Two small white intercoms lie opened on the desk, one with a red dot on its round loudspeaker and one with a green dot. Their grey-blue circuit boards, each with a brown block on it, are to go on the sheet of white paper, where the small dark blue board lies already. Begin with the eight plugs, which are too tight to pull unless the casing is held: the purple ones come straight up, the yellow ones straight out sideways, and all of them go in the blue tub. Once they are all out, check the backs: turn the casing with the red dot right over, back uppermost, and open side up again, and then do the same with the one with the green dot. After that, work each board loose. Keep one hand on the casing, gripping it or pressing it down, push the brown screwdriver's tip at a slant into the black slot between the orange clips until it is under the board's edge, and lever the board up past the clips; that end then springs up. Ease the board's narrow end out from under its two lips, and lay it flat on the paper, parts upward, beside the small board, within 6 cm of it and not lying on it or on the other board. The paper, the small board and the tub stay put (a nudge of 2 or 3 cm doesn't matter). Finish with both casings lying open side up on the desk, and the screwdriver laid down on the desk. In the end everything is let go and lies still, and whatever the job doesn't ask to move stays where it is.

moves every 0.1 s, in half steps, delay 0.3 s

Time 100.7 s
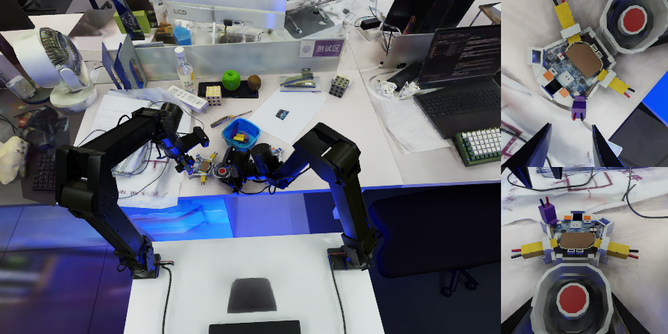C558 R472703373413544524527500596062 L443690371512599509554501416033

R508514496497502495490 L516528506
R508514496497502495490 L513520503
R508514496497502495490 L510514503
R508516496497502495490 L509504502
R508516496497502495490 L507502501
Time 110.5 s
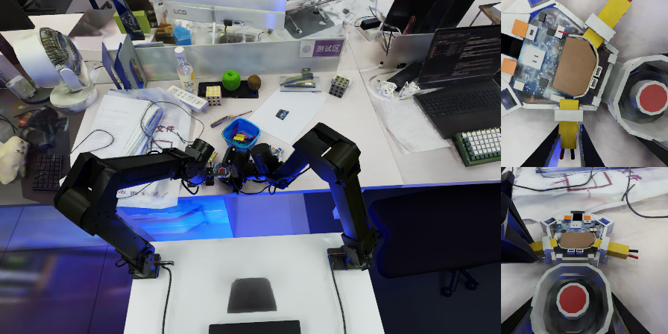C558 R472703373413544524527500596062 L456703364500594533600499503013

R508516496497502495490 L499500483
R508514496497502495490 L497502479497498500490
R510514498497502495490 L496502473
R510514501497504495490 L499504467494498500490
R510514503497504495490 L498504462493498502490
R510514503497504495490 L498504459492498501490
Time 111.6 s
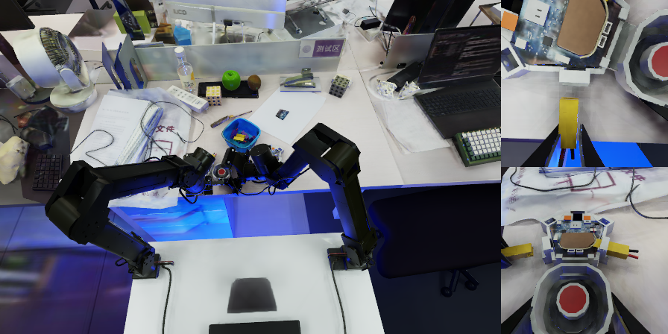C558 R472703372413544523526500597062 L456704355498596529600500506013

R510512503497504495490 L528410579492456472490
R510514503497504495490 L546436612492452472490
R510514503497504495490 L562458615489458475490
R510512503497504495490 L582482614489462475490
R510512503497504495490 L592492614491462477490
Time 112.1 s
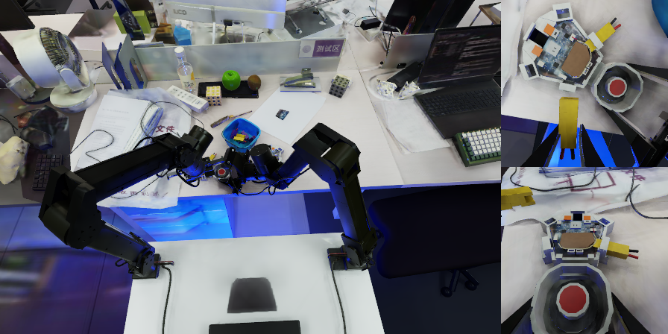C558 R472703372413544523526500597062 L460686364503596529595488529013

R510514503497504495490 L599508609491464479490
R510514503497504495490 L604518603491466479490
R510512503497504495490 L598542583491470479490
R510512503497504495490 L587556568490470481490
R510514503497504495490 L556558539493480486490
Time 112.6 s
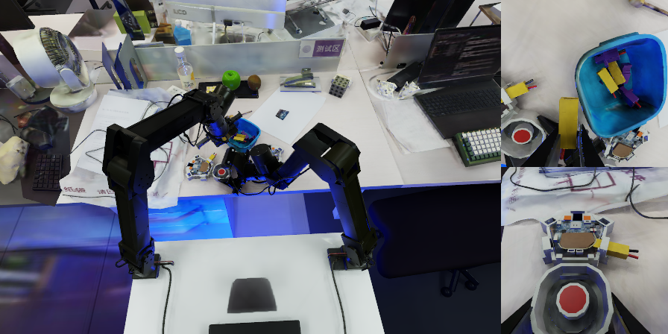C558 R472703372413544523526500597062 L479684395510596527579476557013

R510514503497504495490 L531550516496490492490
R510512503498504496490 L517522504500498494490
R510512503498504496490 L514506502
R510514503497504495490 L513498498
R509514502497504495490 L511498496
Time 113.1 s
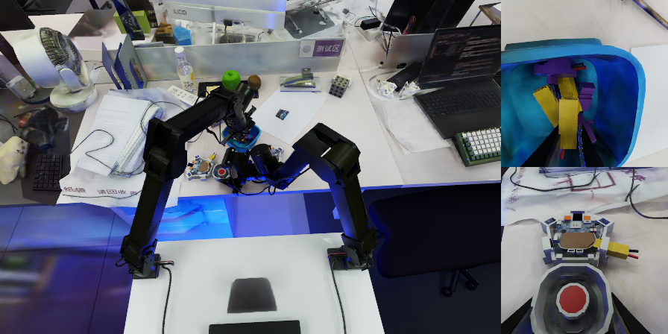C558 R472703372413544523526500597062 L492697407513596524566473571013

R510514503497504495490 L510498498
R510514503497504495490 L508498499
R510514503497504495490 L506498500
R510514503497504495490
R510514503497504495490
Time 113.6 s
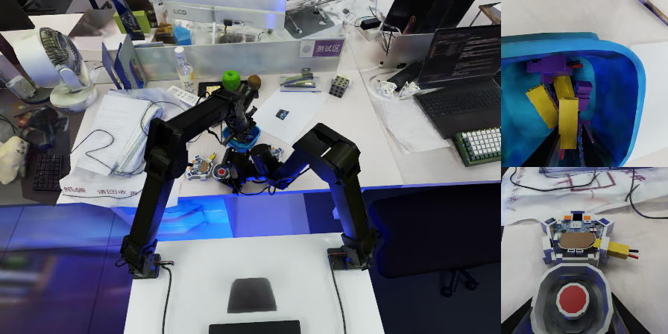C558 R472703372413544523526500597062 L493697407514596524565473570013

R510514503497504495490
R510512503497504495490
R509492502498510496490 L500500500500500500522
R506470502498516496490 L500500500500500500522
R491468498497548497490 L495482493497494503517
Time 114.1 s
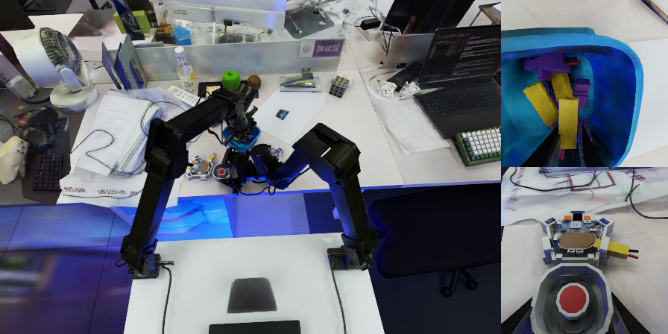C558 R472703372413544523526500597062 L494697407515596524565472570013

R473468498500578503490 L489462488494488508500
R457468498506598508490 L468436460487474518500
R456464505508604512490 L448422438482464527500
R456470505508602515490 L426446408483454535500
R457474498507598516490 L412468394486448541500
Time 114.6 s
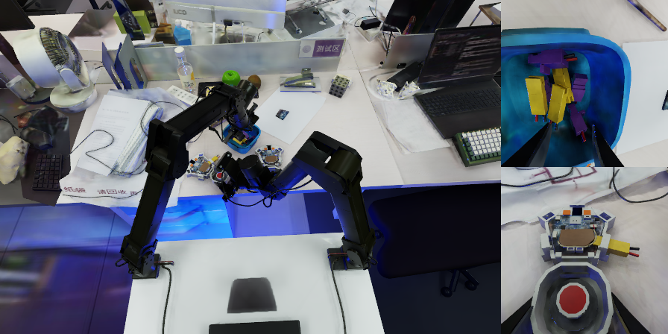C558 R470703368429551548555498584062 L493692406512596523562474574034

R464480496506582518490 L415522402491452539500
R473486495506568518490 L423560417495458537500
R482490500504552517490 L442568448501470527500
R487496500503540515490 L462556471504480519500
R490504499501522514490 L479524490507490511500
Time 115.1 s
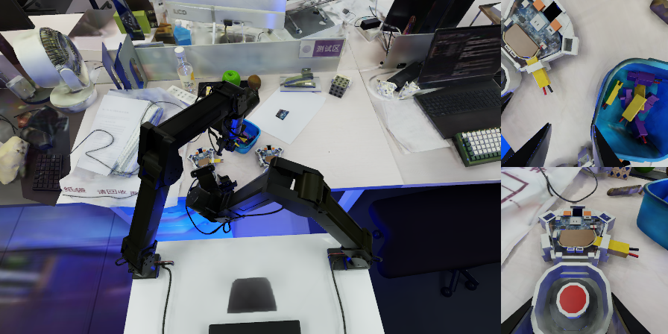C558 R461703366484545588597492522062 L476689383476597509535500594034

R490514499498508514490 L490502499506496505500
R489512501495500512490 L488508498
R486512501494498510490 L483522496
R486512498492496509490 L481526495
R487512500492496509490 L481522497
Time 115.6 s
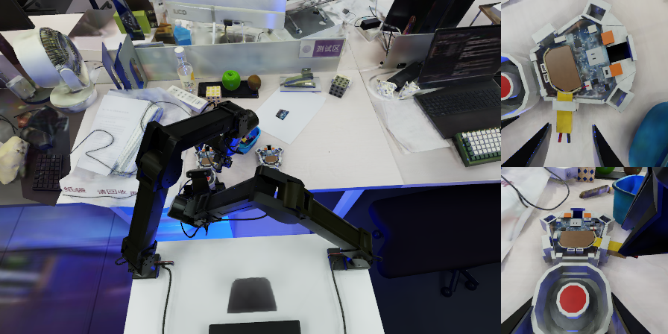C558 R460702366499540592600495503062 L472697380469595509527500596034

R486512501492496509490 L486514498
R484512500491496508490 L487508500
R486512498491496508490 L489500501
R487512500492496509490 L490496499
R487512500491496511490 L490494499
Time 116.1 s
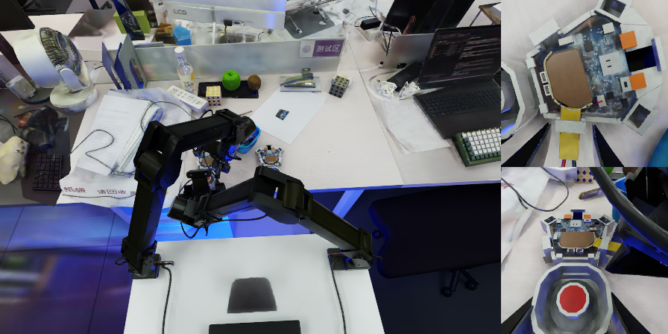C558 R460702366499539592600495503062 L470703378469595509526500597034

R486512498489496509490 L490494499
R484512500491496508490 L490494499
R487510500491496508490 L490494499
R487510500491496508490 L491496498
R486512498491496508490 L494498498
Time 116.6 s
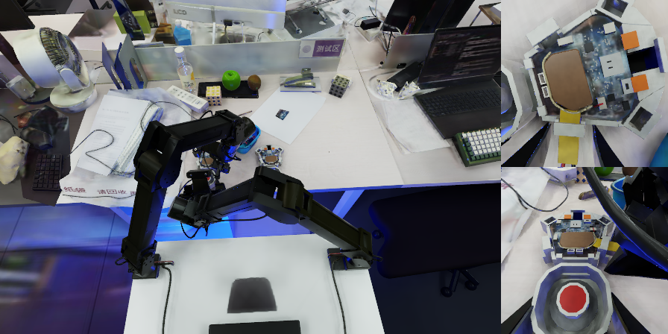C558 R460702366499539592600495503062 L470703378469595509526499597034

R486512498491496508490 L497498497
R487512500491496508490
R486512498492496509490
R486512498492496509490
R486512498492496509490
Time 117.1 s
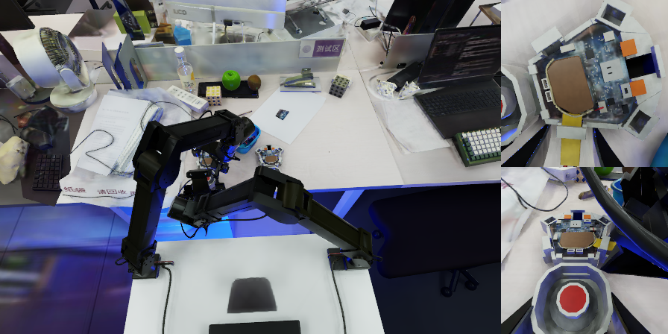C558 R460702366500539592600495502062 L469702378467594509527500596034

R486512498491496508490 L506498500505502497500
R484510500489496509490 L511496499511504491500
R486512498489496509490 L520492501511504491500
R486512498492494509490 L527492499508504491500
R487510500492496509490 L520496498504502495500
R486510501491496508490 L513500500
R486510498489494507490 L506502502
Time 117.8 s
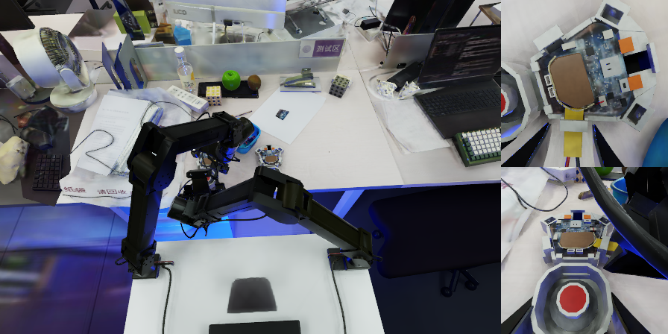C558 R460702366500539592600496502062 L470701378471595514528494596034

R486510498491494508490 L506502502
R487510500491496508490 L504502501
R487510500491496508490 L504502501
R486510498491496508490 L504502501
R486510498491494508490 L504502501
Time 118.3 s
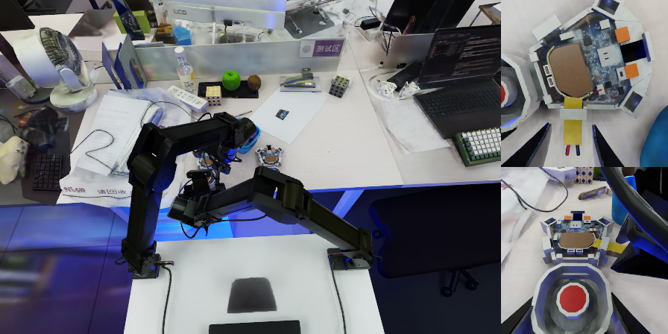C558 R461703366499539592600496502062 L472701378472595516529493595034

R486512498491494508490 L503502500
R487510500491496508490
R487510500489496507490
R487510500489496507490
R487510500491496508490
